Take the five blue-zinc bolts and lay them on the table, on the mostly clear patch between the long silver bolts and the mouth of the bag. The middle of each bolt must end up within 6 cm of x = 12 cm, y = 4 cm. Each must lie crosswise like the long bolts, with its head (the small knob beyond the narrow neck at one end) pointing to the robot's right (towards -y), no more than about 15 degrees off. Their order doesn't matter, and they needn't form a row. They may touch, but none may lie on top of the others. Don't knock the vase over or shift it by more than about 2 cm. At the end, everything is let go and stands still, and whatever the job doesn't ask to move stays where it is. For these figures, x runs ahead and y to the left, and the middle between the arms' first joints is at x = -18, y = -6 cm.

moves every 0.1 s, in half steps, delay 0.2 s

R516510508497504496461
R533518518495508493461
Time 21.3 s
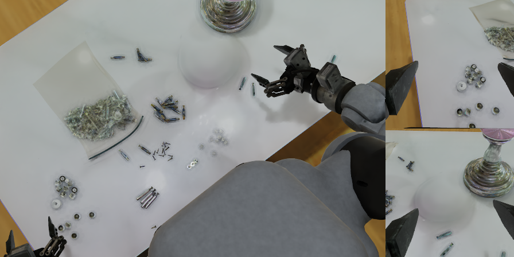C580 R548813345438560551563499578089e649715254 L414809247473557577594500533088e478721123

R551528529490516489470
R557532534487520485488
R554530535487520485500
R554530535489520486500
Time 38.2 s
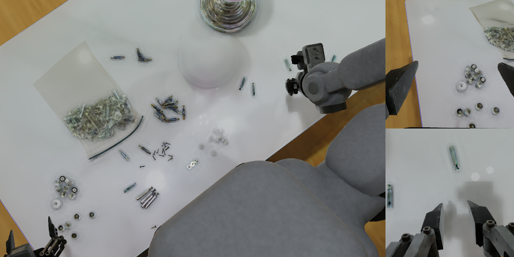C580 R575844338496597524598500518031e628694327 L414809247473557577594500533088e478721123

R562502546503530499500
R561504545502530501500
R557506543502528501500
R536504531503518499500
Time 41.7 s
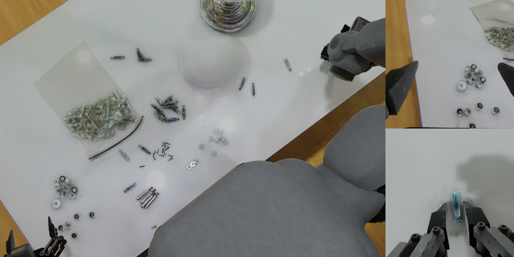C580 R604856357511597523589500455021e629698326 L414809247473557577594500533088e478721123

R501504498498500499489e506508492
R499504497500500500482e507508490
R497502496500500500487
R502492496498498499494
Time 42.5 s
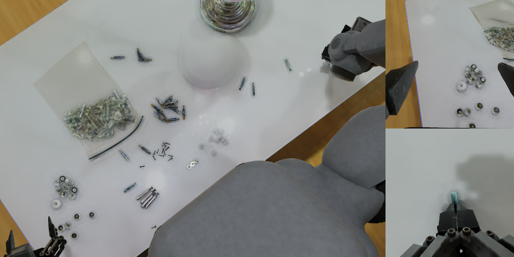C580 R604854356512597523590500455005e630698325 L414809247473557577594500533088e478721123

R491486500
R498496499
hold
hold
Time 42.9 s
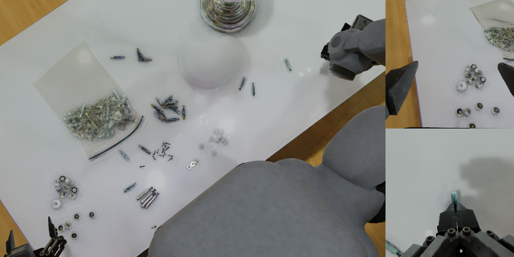C580 R602849356511597523590500455005e632694324 L414809247473557577594500533088e478721123

hold
hold
hold
hold
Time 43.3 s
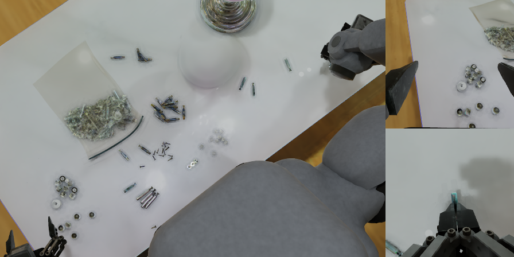C580 R602849356511597523590500455005e632694324 L414809247473557577594500533088e478721123

R483488490500494500495
R464478478500486500495
R445480467499478502495
R438486463499472502495
R437492461499470502495
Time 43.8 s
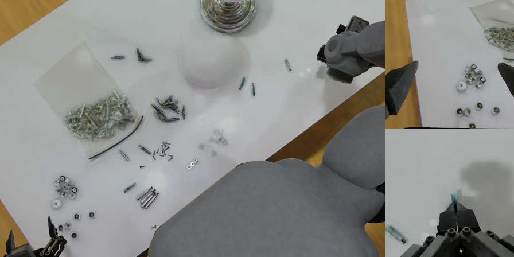C580 R598846353510597524593500462005e632693323 L414809247473557577594500533088e478721123

R434496457497470501495
R435500455497470501495
R432500456497470501495
R435502455497470501495
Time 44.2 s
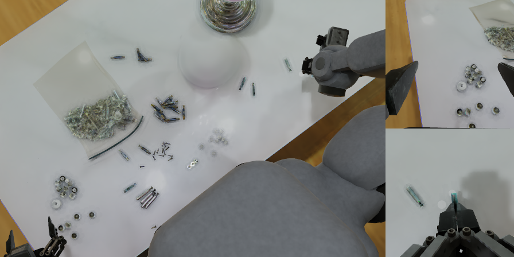C580 R586844347505596526599500483005e631694324 L414809247473557577594500533088e478721123

R434502457497470501495
R437502456498470499495
R434502457499470502495e490532502
R432502456497470501495e491532500
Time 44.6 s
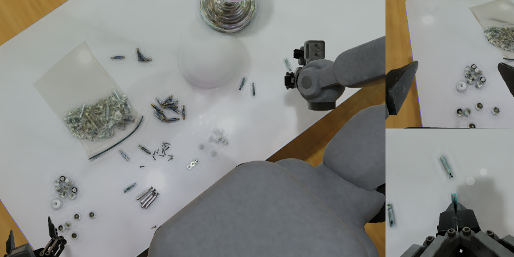C580 R573844339499596526600499505005e629699326 L414809247473557577594500533088e478721123

R440504454497470501495
R435502455497470501495
R440502454498470499495
R434502457497470501495
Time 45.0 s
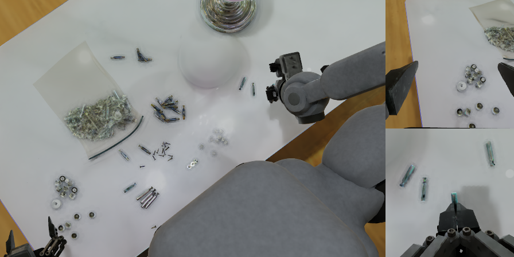C580 R560844332493596526596500527005e626705327 L414809247473557577594500533088e478721123

R436502458497470501495
R434500462499468502495
R436502458498468499495
R436502458498470499495e475540501
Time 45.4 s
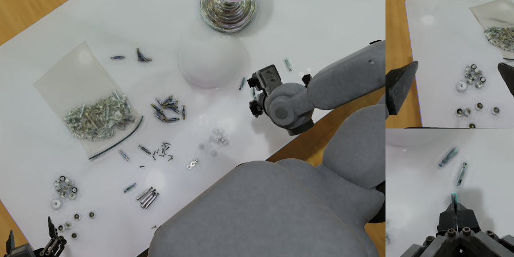C580 R547844324488597523588500548005e621710329 L414809247473557577594500533088e478721123

R433500459499470502495e476540499
R437502456497472501495
R439502455498470499495
R436500463499468502495
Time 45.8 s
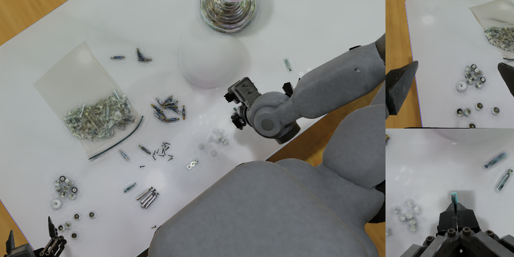C580 R534844317483597520575499566005e615717330 L414809247473557577594500533088e478721123

R438502463499470502495
R436502463500470500495
R435502460498468499495e460536501
R436502463500470500495e460534501
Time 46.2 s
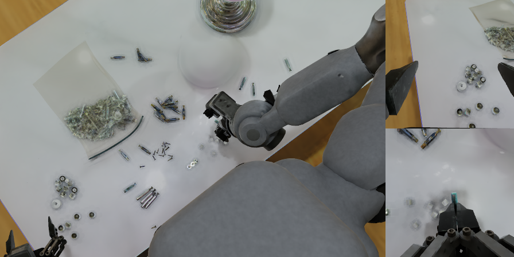C580 R522844309479597515558500581005e607723332 L414809247473557577594500533088e478721123

R436504463499472502495
R438504459497470501495
R436502463498468499495
R436502463500468500495
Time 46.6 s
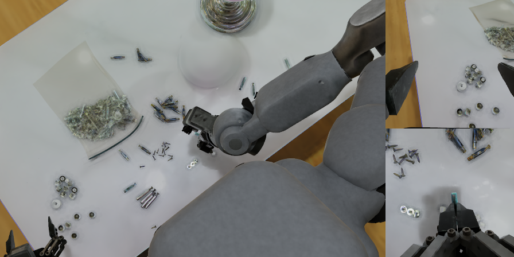C580 R509844301477597510539499592005e598729333 L414809247473557577594500533088e478721123

R434500462499470502495
R437502461497470501495e415496524
R436502463498468499495e405488527
R436502467500468500495
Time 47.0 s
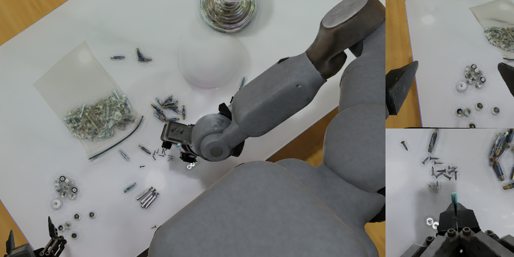C580 R497844293475597505518500598005e586733335 L414809247473557577594500533088e478721123

R437502465500468500495
R439506464500470500495e404484510
R437506465500470500495e395476510
R438508468503468499495
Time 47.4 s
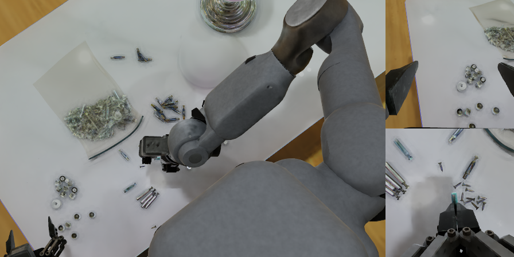C580 R484844286474597498496500600005e568731338 L414809247473557577594500533088e478721123

R440510469503468499495
R441514465500468500495e400472492
R447516472500472500495e398464491
R465512490503482499495
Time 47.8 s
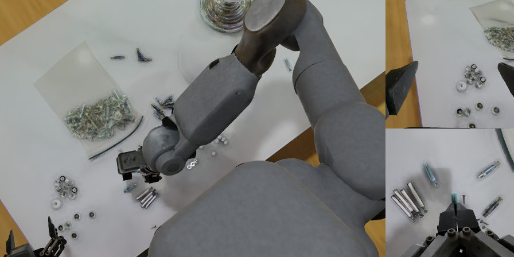C580 R472846278475597493473500596005e550728338 L414809247473557577594500533088e478721123

R475514492501480498495
R476518484499474497495e431466487
R483514494501482498495e441466489
R487514500503480499495
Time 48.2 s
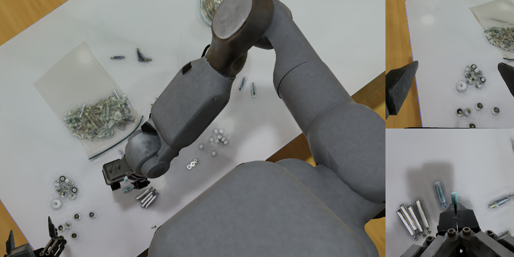C580 R464848273477597488458501591005e536723336 L414809247473557577594500533088e478721123

R493520497501478498495
R490516497500484500495
R496516500500490500495
R500516500500494500495e482496491
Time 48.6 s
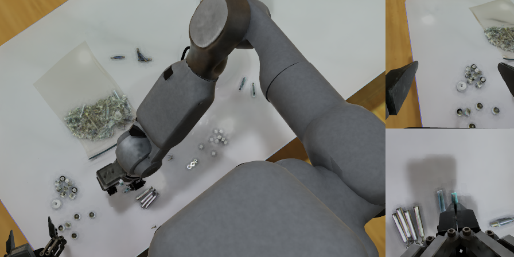C580 R461851272479597486445500584005e526718333 L414809247473557577594500533088e478721123

R501516498501494498495e483498490
R501510498
R500510500
R504516497
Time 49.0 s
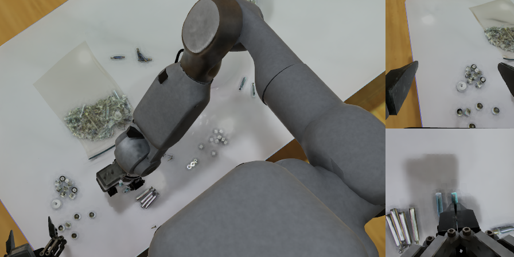C580 R460854272479597485441499581005e523718332 L414809247473557577594500533088e478721123

R506516496
R505510494496500498514
R505506494498500499513
R504506495498500499510
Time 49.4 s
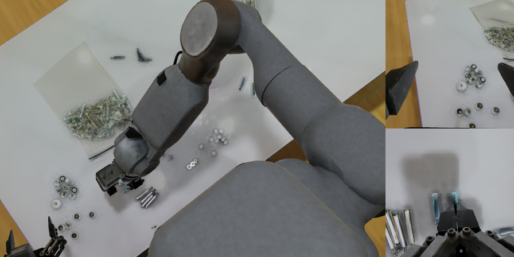C580 R460855273479597486441499581006e523719331 L414809247473557577594500533088e478721123

R504504497
R504504497
R505504498
R505502498
